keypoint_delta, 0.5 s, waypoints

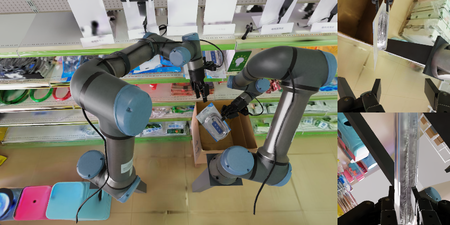R 306 994 473, -77 27 -58, 37 -55 -75, 24. L 156 785 490, 24 83 -51, 40 -56 -72, 61. Camera 953, -2 89 46, 100 2 0

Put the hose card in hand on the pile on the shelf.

R497501500506477482490503518 L500500500499501504502496497
